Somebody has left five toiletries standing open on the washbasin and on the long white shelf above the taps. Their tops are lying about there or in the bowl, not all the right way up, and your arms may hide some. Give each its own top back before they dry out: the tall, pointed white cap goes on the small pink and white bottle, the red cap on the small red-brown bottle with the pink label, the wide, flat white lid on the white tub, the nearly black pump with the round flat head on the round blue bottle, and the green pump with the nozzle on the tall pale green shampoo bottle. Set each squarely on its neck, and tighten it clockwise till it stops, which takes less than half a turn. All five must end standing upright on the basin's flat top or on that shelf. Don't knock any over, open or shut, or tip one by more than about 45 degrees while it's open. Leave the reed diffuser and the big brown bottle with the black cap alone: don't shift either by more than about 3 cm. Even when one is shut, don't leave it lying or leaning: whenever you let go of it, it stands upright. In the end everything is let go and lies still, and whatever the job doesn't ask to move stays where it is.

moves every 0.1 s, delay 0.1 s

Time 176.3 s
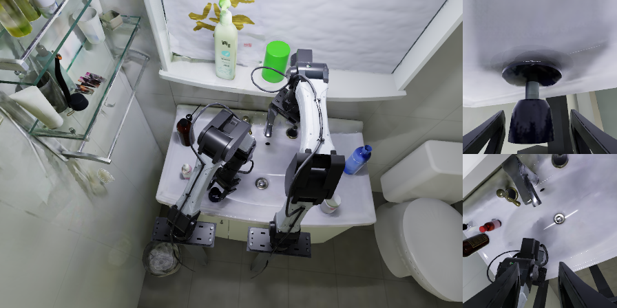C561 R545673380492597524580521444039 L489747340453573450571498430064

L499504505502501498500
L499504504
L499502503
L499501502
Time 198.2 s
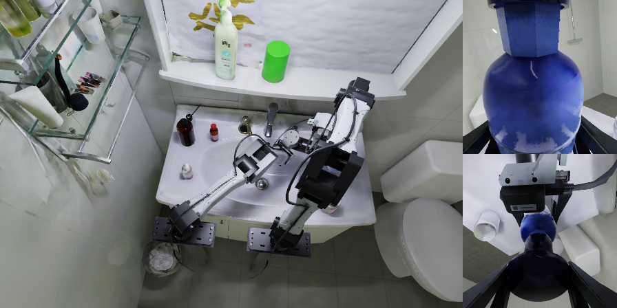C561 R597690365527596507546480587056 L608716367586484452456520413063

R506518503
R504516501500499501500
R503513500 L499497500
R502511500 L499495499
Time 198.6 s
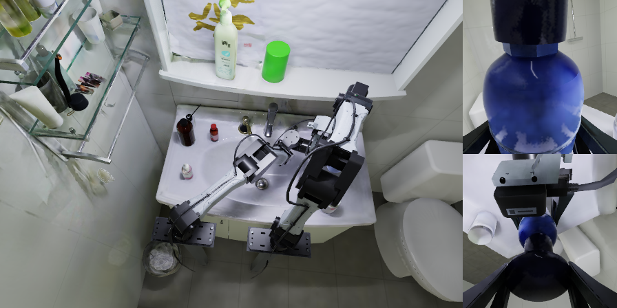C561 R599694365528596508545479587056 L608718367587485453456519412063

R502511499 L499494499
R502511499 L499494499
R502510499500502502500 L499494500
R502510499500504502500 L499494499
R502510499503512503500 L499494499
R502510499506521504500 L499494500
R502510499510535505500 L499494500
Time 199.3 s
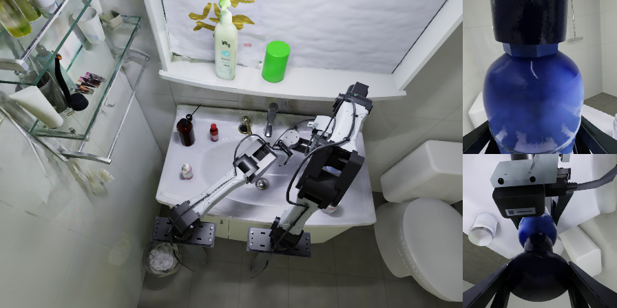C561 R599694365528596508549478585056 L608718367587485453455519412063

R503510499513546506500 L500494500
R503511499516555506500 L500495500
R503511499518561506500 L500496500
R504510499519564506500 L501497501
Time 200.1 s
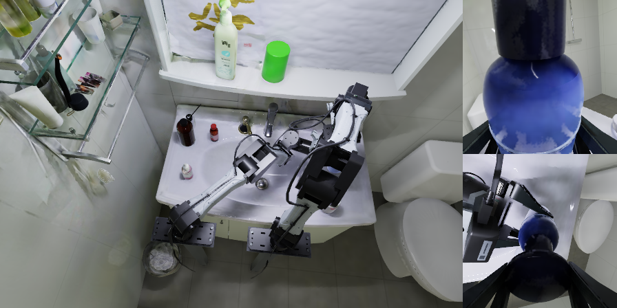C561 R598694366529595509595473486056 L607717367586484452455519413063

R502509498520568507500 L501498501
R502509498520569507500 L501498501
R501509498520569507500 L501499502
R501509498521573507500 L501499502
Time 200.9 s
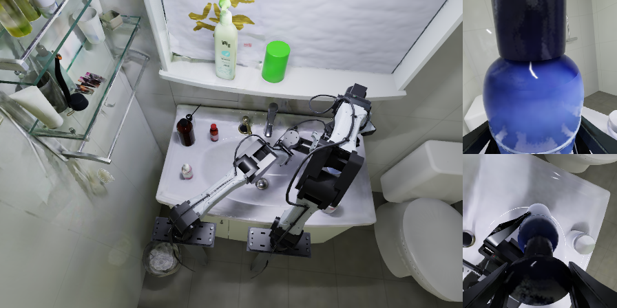C561 R599694366531595506524498403057 L607716365585485449452522415063

R500508505527582508500 L503500506497496500490
R500508505521565507500 L502503504497497501490
R502508503515550505500 L501505503497499502490
R502505501508532503500 L500507501497500503490
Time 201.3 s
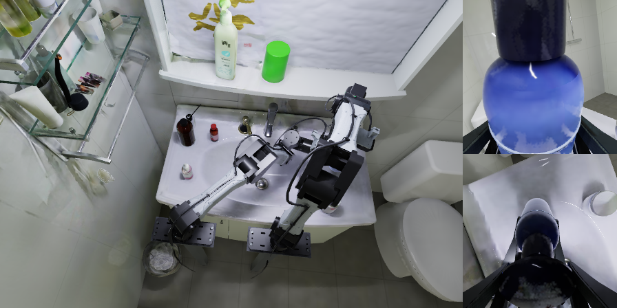C561 R598695367529595507461519410056 L608714366586482452456524413063

R501503497503520502500 L499508500498501503490
R500498496501512501500 L499508499498501503490
R500494496499508500500 L499509499498502504490
R500492497499506500500 L499509499498502504490
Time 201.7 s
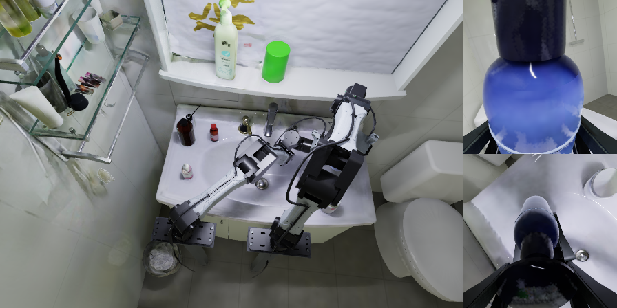C561 R598695368528596508444523420055 L608714367586481453458524413063

R500490497499504499500 L499510498498502504490
R501492496499503499507 L499511498498502505490
R501493496498503499500 L499512498498502505490
R501493496498503499500 L499512498498502505490
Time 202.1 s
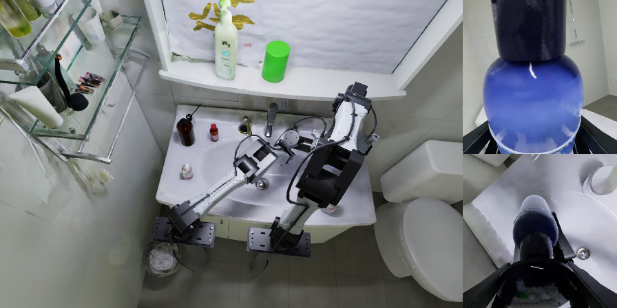C561 R598694368527596508442523422055 L608713367586480453458524412063

R501493496498503499500 L499512498498502505490
R501493496499503498500 L499512498498502505490
R501493495499503498500 L499511498498502504490
R501492496499502498500 L499510498498502504490
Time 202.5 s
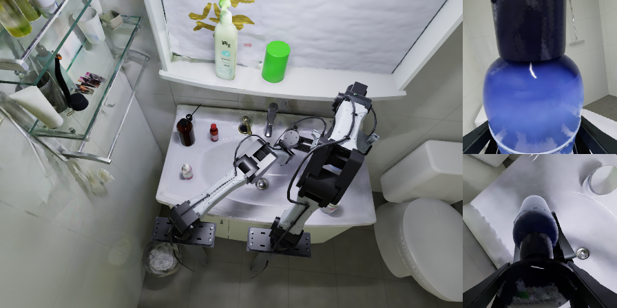C561 R598694368527596507442522422055 L608713367586481453458524413063

R501492496 L499510499498502504490
R502493497 L499510499498501504490
R502495497 L499511499498501503490
R502496497 L499512500498501503490
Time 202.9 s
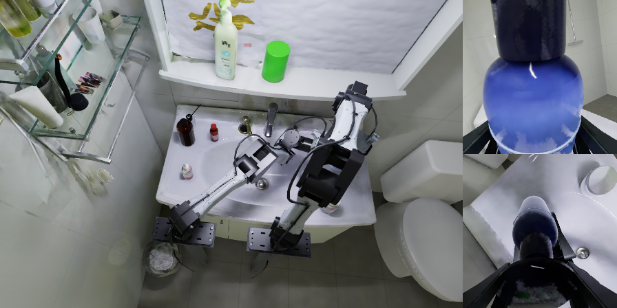C561 R598693367527596506440522423055 L608712367586481452457524413063

R502496498 L500512500498500503490
R502496498 L500511500498500503490
R502496498 L500511500498500503490
R502496498 L500511500498500503490
R502496498 L500511500498500503490
R501496499 L500511500498500503490
R501496499 L500511500498500503490
R501497499 L500510500498500503490
R501497499 L500510500498500503490
R501497499 L500510500498500503490
R501497499 L500511500498500503490
R501497499 L500510500498500503490
R501497499 L500510500498500503490
R501497499 L500510500498500503490
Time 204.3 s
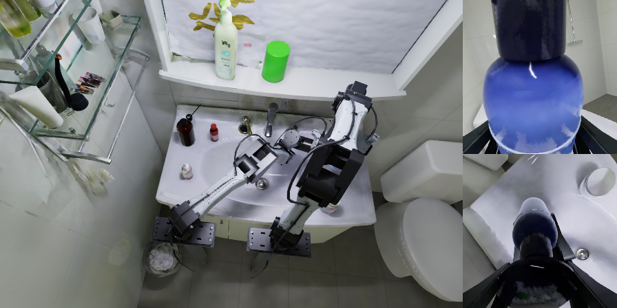C561 R598693367528596506440522423055 L608712366586481452457524413063

R501497500 L500511501498500503490
R500497500 L500511501498500503490
R500497501 L500510501498500503490
R500497501 L500510501498500503490
R500497501 L500510500498500503490
R500498500501500500517 L500510501498500503490
R500498500501500500517 L500510501498500503490
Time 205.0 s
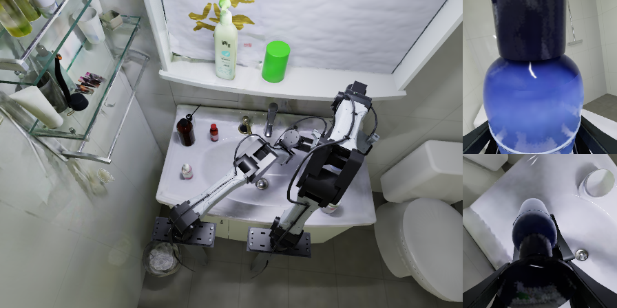C561 R598693367529596505441522423058 L608713366586482452457524413063

R496501498499501502510 L499507500
R492517500496500507500 L498487497504501494490
R490517502495500508500 L504469499508498489490
R489506504497501508500 L508465503509496488490
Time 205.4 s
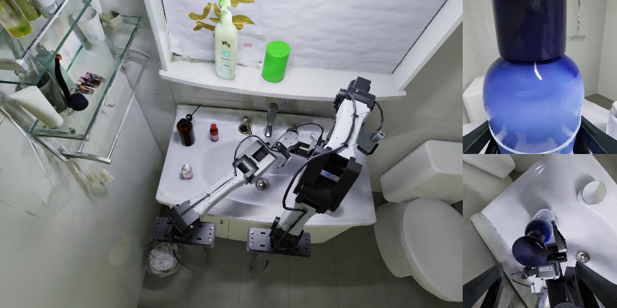C561 R598685363533594505441525423071 L608725368588488455455507411063

R490497511500500506500 L520472513505487492490
R490494514501500505500 L533479522502479496490
R492503514501500505500 L550488524500469503490
R494512512500500506500 L563493521500463508490
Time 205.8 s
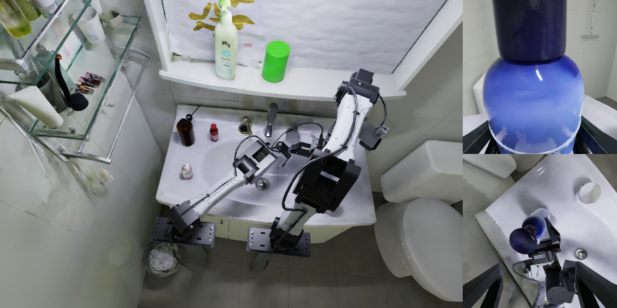C561 R596676364534594507442527423071 L613730375595492471470498404063

R495520511499501506500 L567486509504465510490
R496521512499501506500 L567482501505467511490
R497521514500501506500 L550484497506476508490
R498521514501500506500 L535486498506483505490
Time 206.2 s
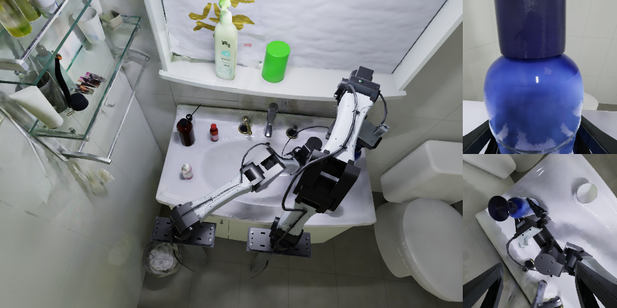C561 R596675363533594506442525423071 L632732375600508502502495400063

R498522515501500506500 L518488502506490500490
R498523515501500506500 L509490504506494497490
R498522514500500506500 L503490504506497494490
R498520511500500505500 L502489501506499494490
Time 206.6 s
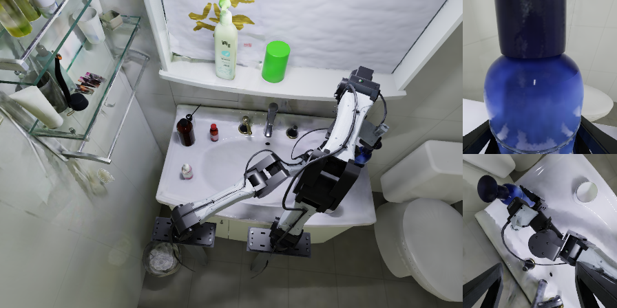C561 R596676364532595506441524423071 L637732374599513509509496401063

R498513507500500503500 L502489499506500494490
R498505504 L502489499506500494490
R499500502 L502489499506500494490
L502489498505500494490
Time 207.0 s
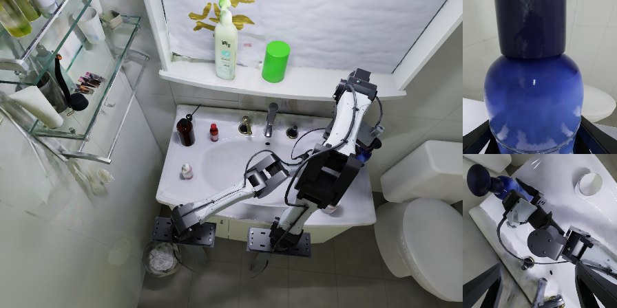C561 R595681366529595506440523423071 L637732375599513510511497401063

L502489498504501494490
L501489498503501495490
L501489499503501496490
L501489498502501497490
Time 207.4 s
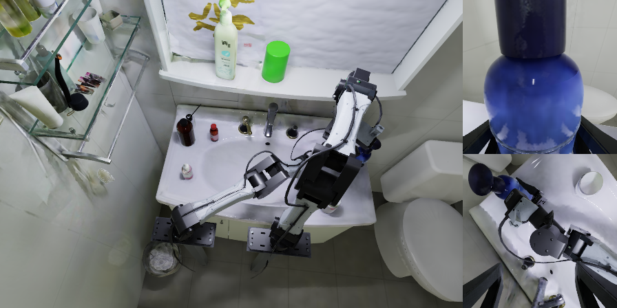C561 R595681366529596506440523423071 L637733375599511511511500401063

L501490498501501497490
L501490499501501497490
L501490499501501497490
L501491499501501497490
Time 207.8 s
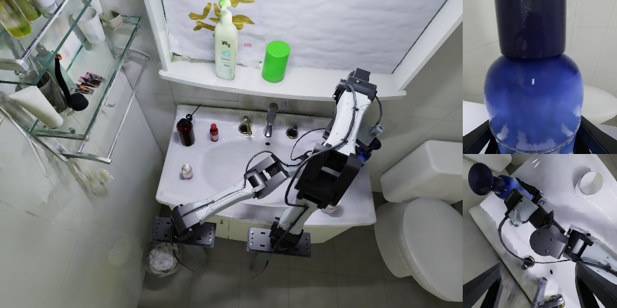C561 R595681366529596506440523423071 L637732375599510511511500401063

L501491499
L501493500
L501495500
L501496500
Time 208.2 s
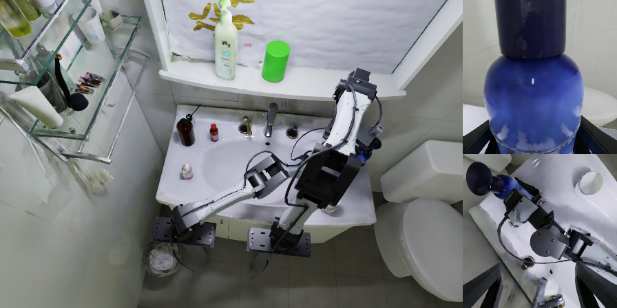C561 R595681366529596506440523423071 L637731375599508511511501401063

L501496499
L501496500
L501497500
L501496500
L501497500
L501497500
L501497500
L501497500
L500498499
hold
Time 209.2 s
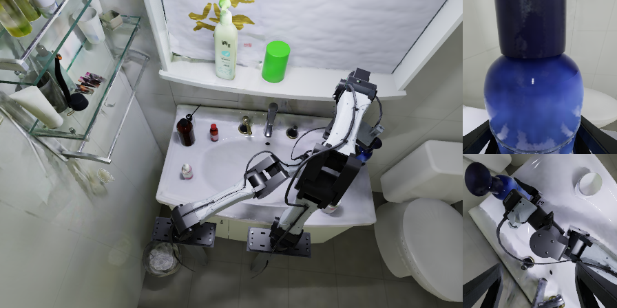C561 R595681366529595506440523423071 L637730375599507511511502401063

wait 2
L500503500
L500505500
L500508500
L500512500
L500513500
L499515500
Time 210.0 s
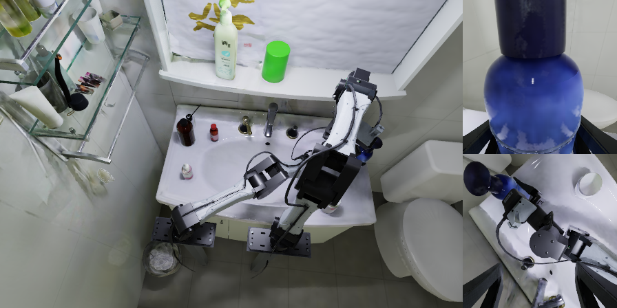C561 R595681366529595506440523423071 L637730375599506511511502401063

L499513500499500502531
L499510500499499502531
L499508500499499502526
L498521499497499506500
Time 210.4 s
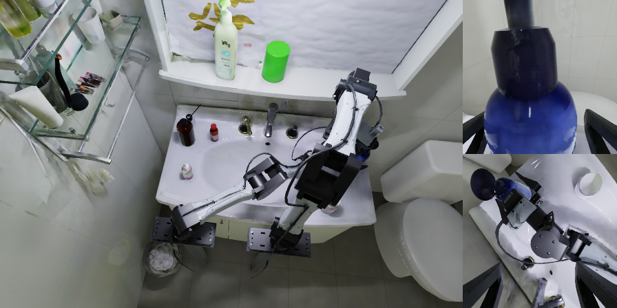C561 R595681366529595506440523423071 L638727375599501511511504401092

L498527500496499508500
L498527500496499508500
L497526501496499508500
L498520500497499505500
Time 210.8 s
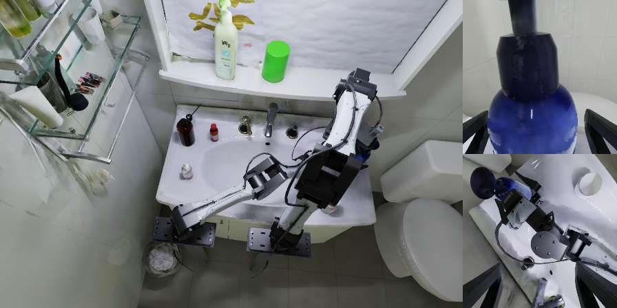C561 R595681366529595506440523423071 L638728375599503511510504401092

L498513499498500502500
L495504498500500499500
L492500498501501497500
L483497497501501497500
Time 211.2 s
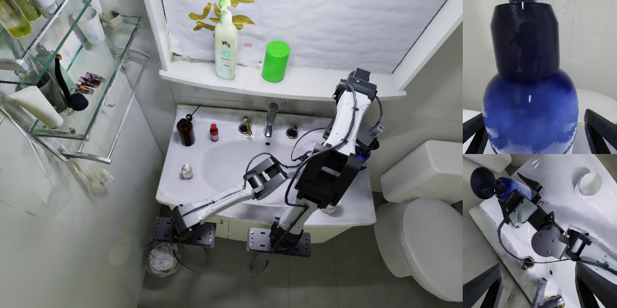C561 R595681366529595506440523423071 L637733375599506511510502401092

L479478498503501494500
L472463500504500493500
L469452504505500490500
L470453506505500491500
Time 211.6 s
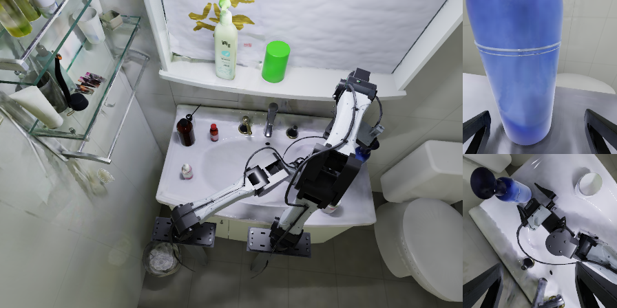C561 R595681366529595506440523423071 L627743371598515510511498401092

L474462505504500492500
L485469502504501493500
L495473500504502493500
L502472500504502493500
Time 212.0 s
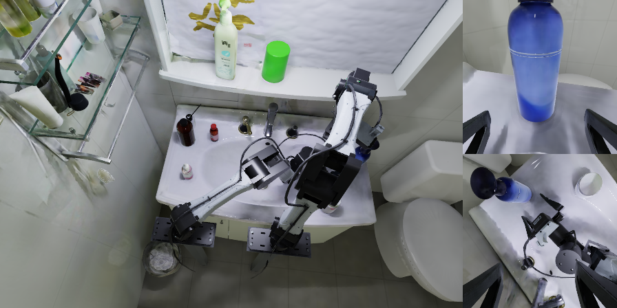C561 R595681366529595506440523423071 L618739373598514512513498401092

L504472500504502493500
L503474500504502494500
L503474501503502494500
L503477501503501495500
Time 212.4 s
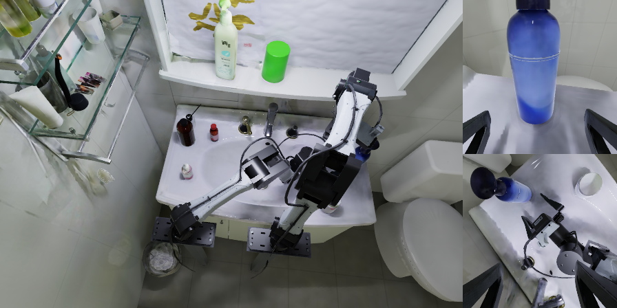C561 R595681366529595506440523423071 L618738372599512511512499401092

L502482501502501496500
L501491501
L499501501
L498506501
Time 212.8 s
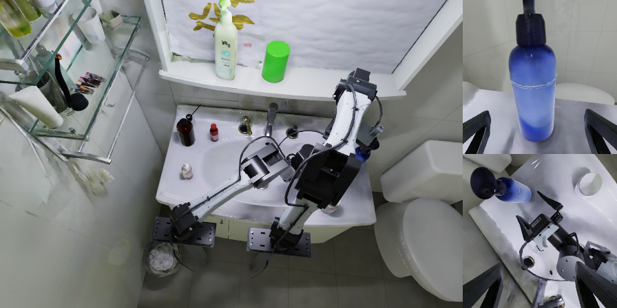C561 R595681366529595506440523423071 L619731372599506510510502401092

L499507501
L499506500
L499506499
L499506499
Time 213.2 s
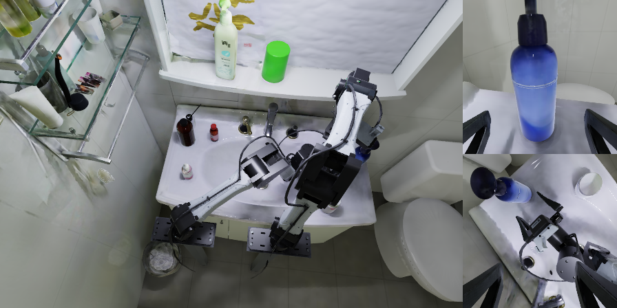C561 R595681366529595506440523423071 L619731373599506510510502401092

L499506500
L500505500
L500505500
L500505500
L500505500
L500505500
L500504500
L500504500
L500503500
L500503500
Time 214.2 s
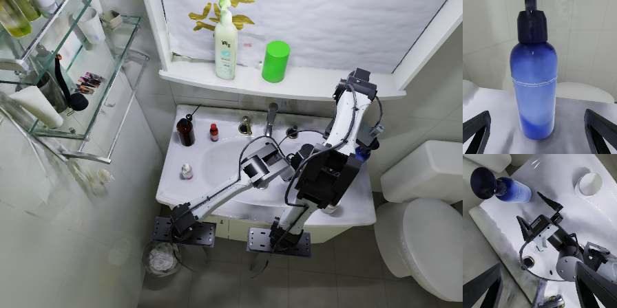C561 R595681366529595506440523423071 L619732373599507510510501401092

L500503500
L500502500
L500502500
L500502500
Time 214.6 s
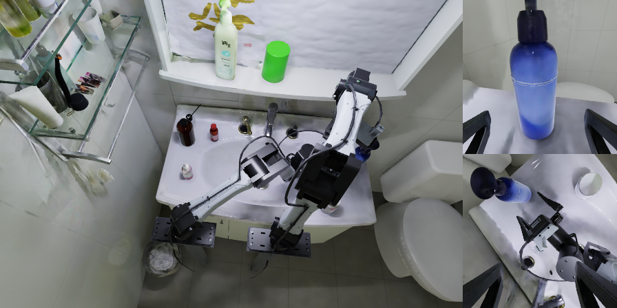C561 R595681366529595506440523423071 L619732373599507510510501401092

done
